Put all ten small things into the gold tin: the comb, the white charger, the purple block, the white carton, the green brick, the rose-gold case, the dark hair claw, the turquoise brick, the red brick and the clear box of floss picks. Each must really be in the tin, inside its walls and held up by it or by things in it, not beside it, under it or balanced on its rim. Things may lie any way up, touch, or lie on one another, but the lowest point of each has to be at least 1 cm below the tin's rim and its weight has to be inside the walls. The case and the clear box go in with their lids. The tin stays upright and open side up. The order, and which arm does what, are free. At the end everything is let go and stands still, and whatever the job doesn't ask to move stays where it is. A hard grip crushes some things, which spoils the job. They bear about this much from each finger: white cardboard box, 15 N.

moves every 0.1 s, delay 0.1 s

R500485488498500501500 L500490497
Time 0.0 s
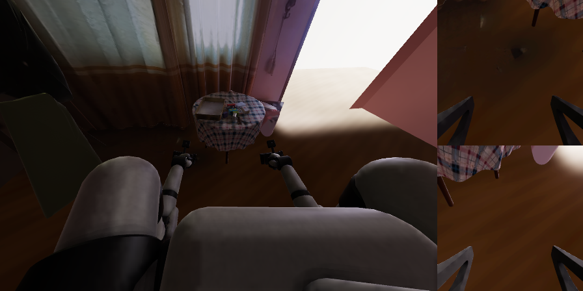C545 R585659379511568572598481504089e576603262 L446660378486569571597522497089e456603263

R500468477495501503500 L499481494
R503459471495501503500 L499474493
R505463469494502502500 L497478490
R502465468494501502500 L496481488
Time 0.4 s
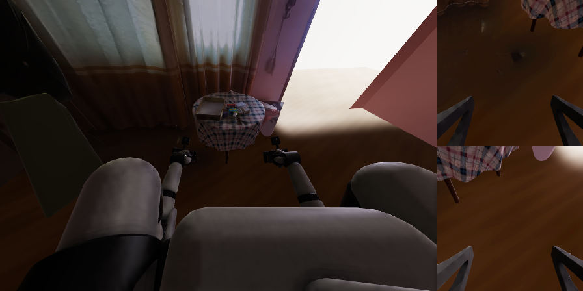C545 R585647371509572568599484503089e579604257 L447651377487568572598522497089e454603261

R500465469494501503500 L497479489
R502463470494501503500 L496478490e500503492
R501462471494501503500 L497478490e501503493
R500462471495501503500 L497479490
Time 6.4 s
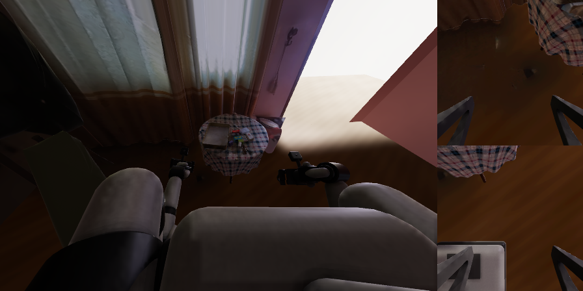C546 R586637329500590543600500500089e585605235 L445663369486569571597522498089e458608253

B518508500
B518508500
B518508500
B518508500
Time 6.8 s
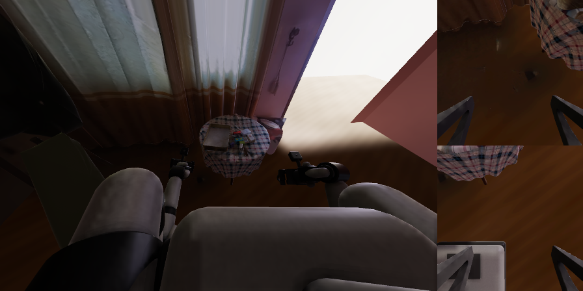C546 R584639324500590543600500500089e582607231 L443664365486569571597522497089e455610250

B518508500
B518508500
B518508500
B517508500
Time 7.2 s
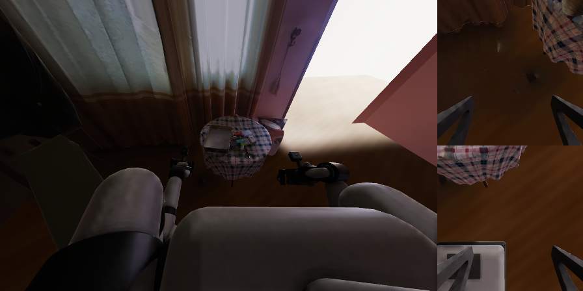C545 R587634328500590543600500499089e585601235 L446659369487569571597522497089e458604254

B517508500
B517508500
B518508500
B518509500
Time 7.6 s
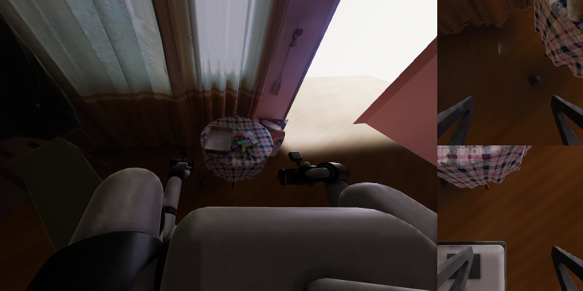C546 R584639328500590543600500500089e583606234 L444664369487569571597522497089e456609253

B518509500
B518509500
B518508500
B518508500
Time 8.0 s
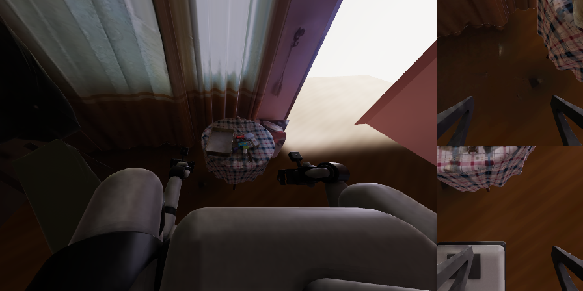C546 R585638326500590543600500500089e584606233 L444663367486569571597522497089e457608252

B518508500
B518508500
B518508500
B518508500
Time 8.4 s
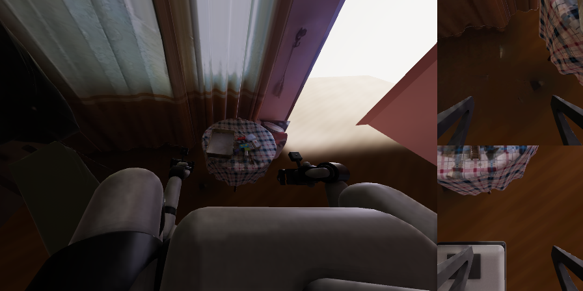C546 R585637326500590543600500499089e583604233 L444662369487569571597522496089e456607253

B518508500
B518508500
B518508500
B518508500
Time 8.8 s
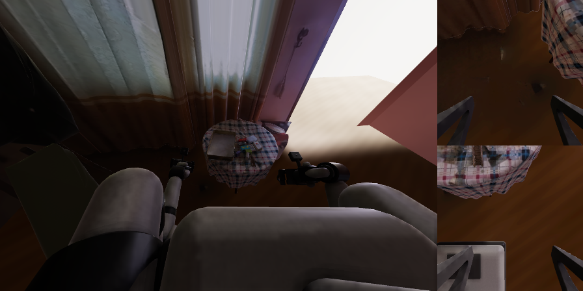C546 R586637327500590543600500499089e584605234 L446663370487569571597522496089e457608254

B518509500
B518509500
B518509500
B518508500
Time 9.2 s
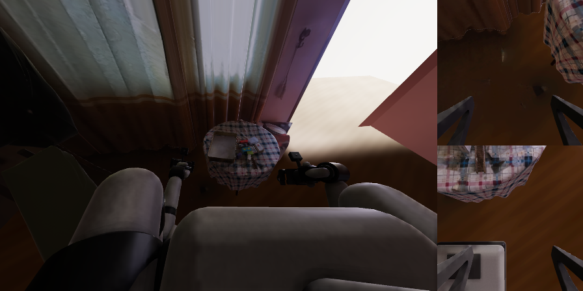C545 R584637327500590543600500499089e583604234 L444662369487569571597522496089e456607253

B518508500
B518508500
B518508500
B518508500
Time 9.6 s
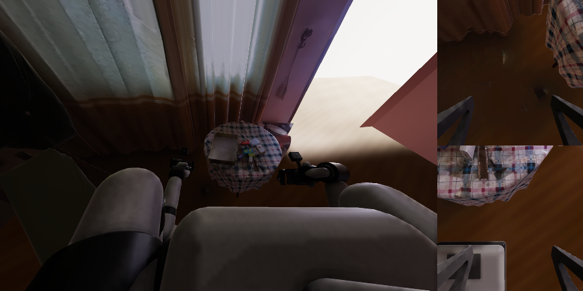C546 R586638327500590543600500500089e584605233 L445663367486569571597522497089e457608252

B517508500
B517508500
B517508500
B518508500
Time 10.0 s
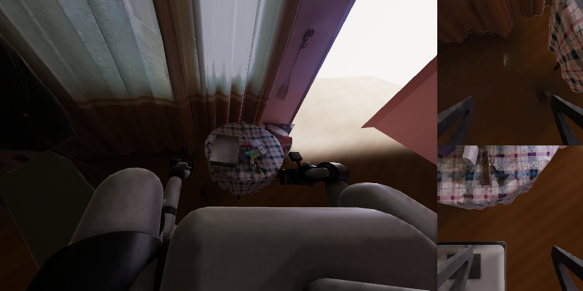C545 R586636328500590543600500499089e584603234 L446661370487569571597522496089e457606254

B518508500
B518508500
B518508500
B518509500
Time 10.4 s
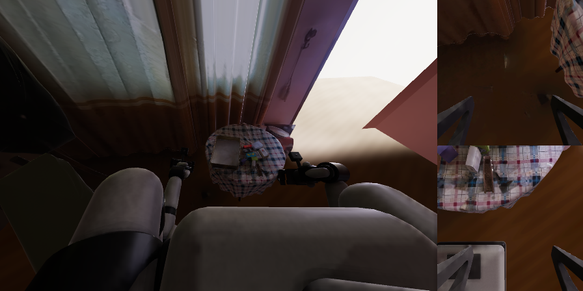C546 R584639326500590543600500500089e583606233 L443664367486569571597522497089e456609251

B518509500
B518509500
B518508500
B518508500
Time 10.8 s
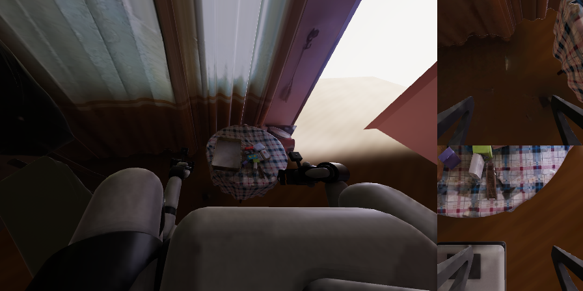C545 R587636331500590543600500499089e585604237 L446661372487569571597522496089e458606257

B518508500
B518508500
B518508500
B518508500
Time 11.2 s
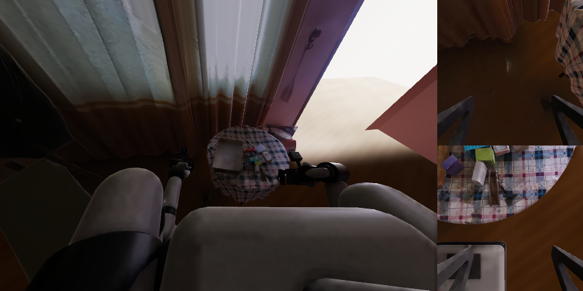C546 R580639329500590543600500501089e580606236 L439664369486569571597522498089e452609253

B518508500
B518508500
B518508500
B518508500
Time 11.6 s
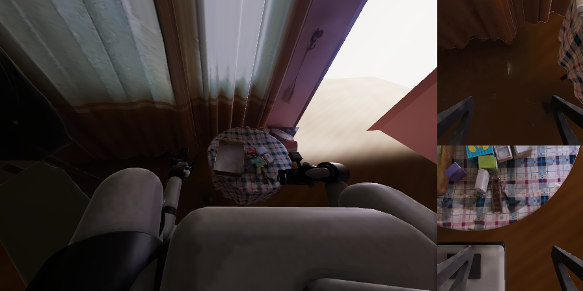C546 R585637328500590543600500500089e584604234 L444662368486569571597522497089e457607253

B518508500
B518509500
B518509500
B518509500
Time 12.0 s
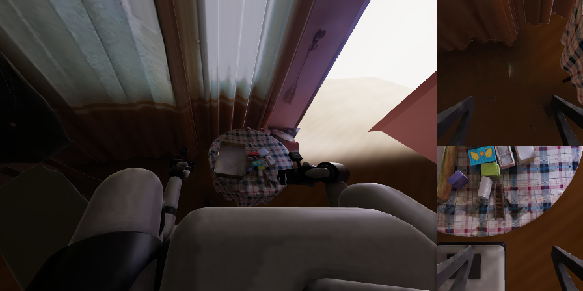C545 R585638327500590543600500499089e583605234 L444663369487569571597522497089e456608253

B518508500
B518508500
B517508500
B517508500
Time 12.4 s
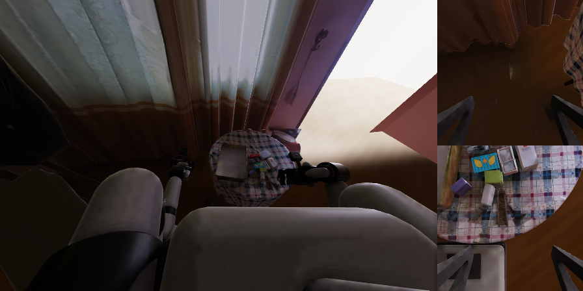C546 R584641326500590543600500500089e583608233 L443666367486569571597522497089e456611252

B517508500
B518508500
B518508500
B518508500
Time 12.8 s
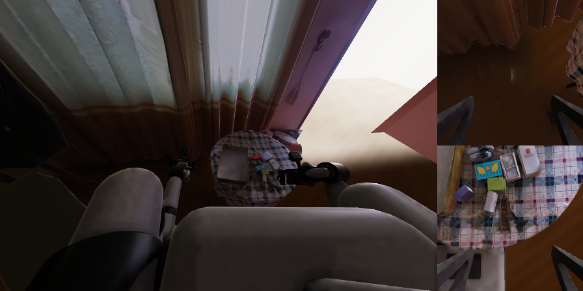C546 R586636328500590543600500500089e585604235 L445661368486569571597522497089e458607253

B518508500
B518508500
B518508500
B518509500
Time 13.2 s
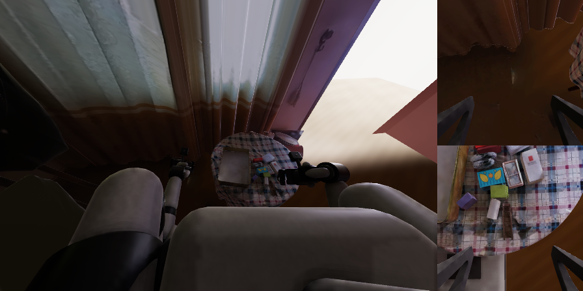C546 R584636328500590543600500499089e582603235 L443661370487569571597522497089e455606254

B518509500
B518509500
B518508500
B518508500
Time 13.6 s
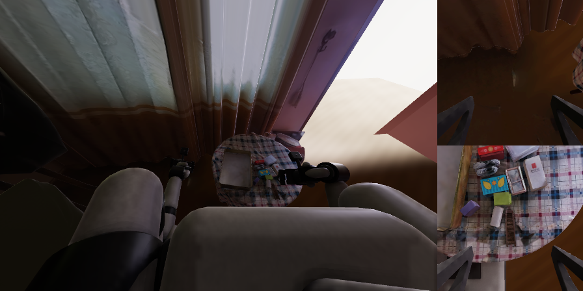C546 R583636327500590543600500500089e583604233 L442661367486569571597522498089e456607251

B518508500
B518508500
B518508500
B518508500
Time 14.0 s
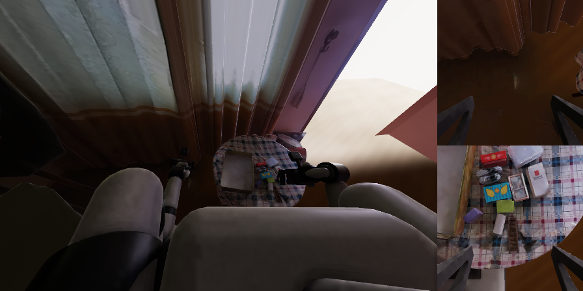C546 R585638327500590543600500500089e584605234 L444663368486569571597522497089e457608252

B518508500
B513506500
B508505500
B504503500
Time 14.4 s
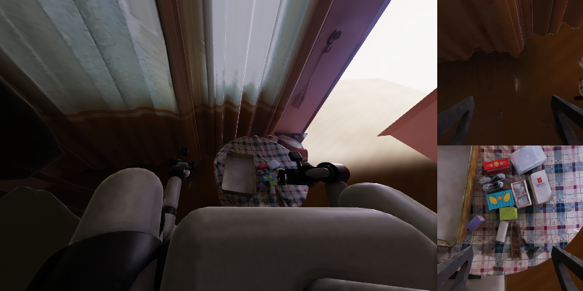C545 R583637328500590543600500500089e582605235 L442662370487569571597522497089e455608254

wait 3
B506502500
B510502500
B515503500
B517503500
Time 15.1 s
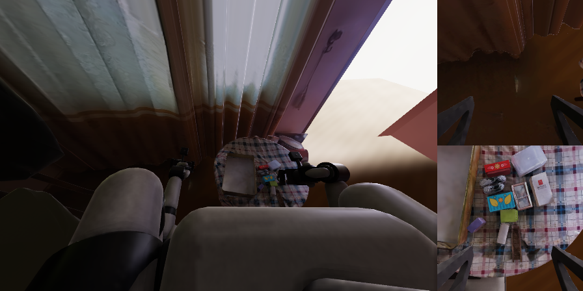C546 R588634325500590543600500500089e587601232 L447659366486569571597522497089e459604251

B518504500
B518504500
B518504500
B518504500
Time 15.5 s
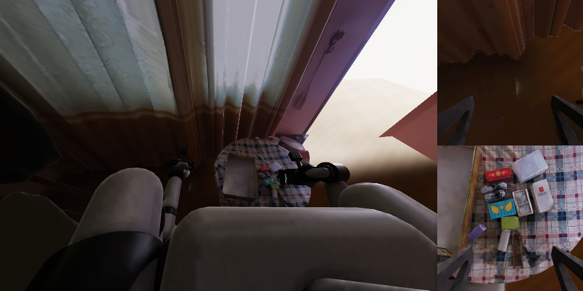C545 R586638330500590543600500500089e585606237 L445663371486569571597522497089e458609255

B518504500
B518503500
B513503500
B508502500
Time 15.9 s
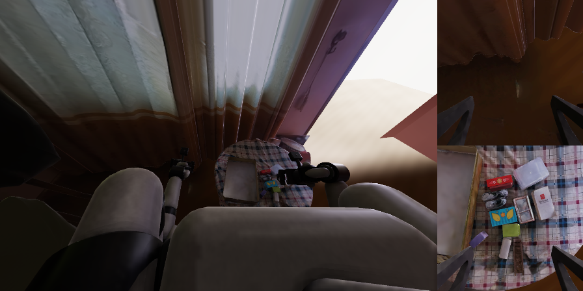C547 R587639326500590543600500500089e585607232 L446664367487569571597522497089e458610251

hold
hold
hold
hold
R497502499498492499460
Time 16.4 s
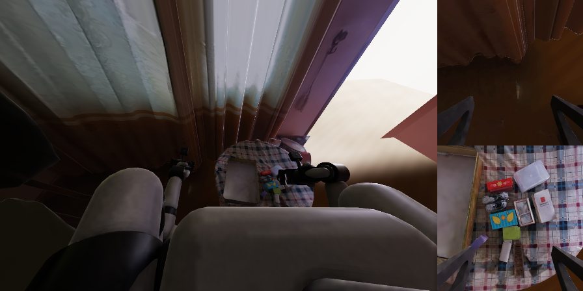C547 R587639325500590543600500500089e587606232 L446664367487569571597522497089e458610251

R495504499497485499460
R495506499496480499460
R495505499496480499479
R495505498496480498495
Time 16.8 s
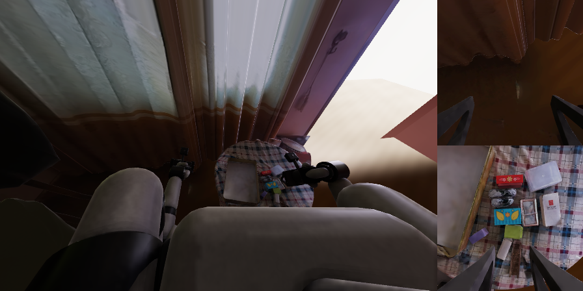C547 R585641325493592539598500519036e599598232 L446664367487569571597522497089e458610251

R494505498497480498500
R495505498497480497500
R497506498496480497500
R497505499496480497500e528452524
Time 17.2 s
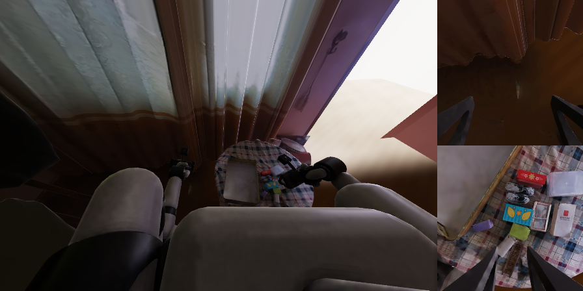C547 R581644324484594531589500545033e613583237 L446664367487569571597522497089e458610251

R498504500497481497500e523452526
R499503500498480496500
R499503501498480496500
R498502501498481496500
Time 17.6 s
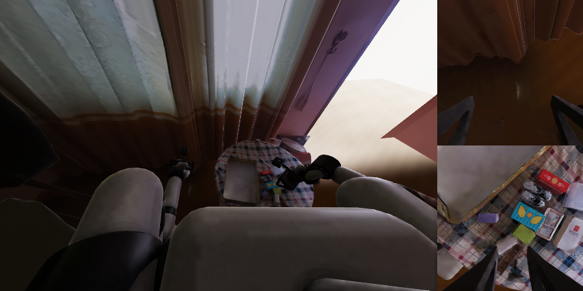C547 R579648322480596520571501571033e622567246 L446664367487569571597522497089e458610251

R497501503499481497500
R495502503499481497500
R496503501499481497500
R494503502499481498500e499491510
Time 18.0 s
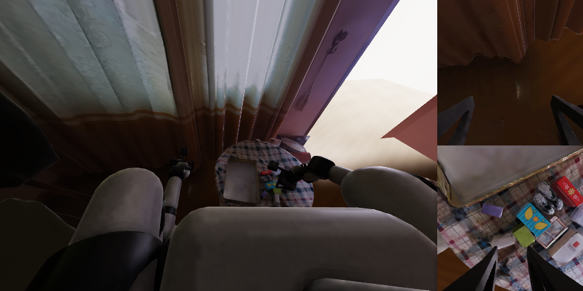C547 R578650322480597513552500585033e622562250 L446664367487569571597522497089e458610251

R494503501499481497500e498492510
R495502503500481497500
R493501504500481497500
R493504500499481497500
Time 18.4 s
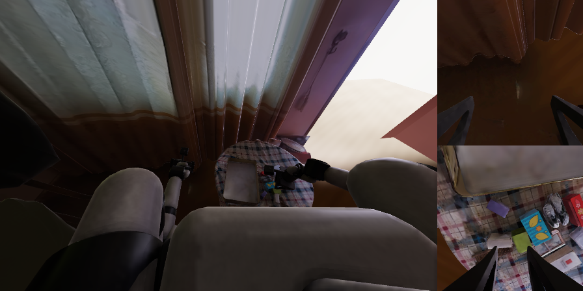C547 R576652322482598506528499596033e622561253 L446664367487569571597522497089e458610251

R492505499499481497500
R493504500500481497500
R493504500500481497500e497498507
R493505499500481497500e497498507
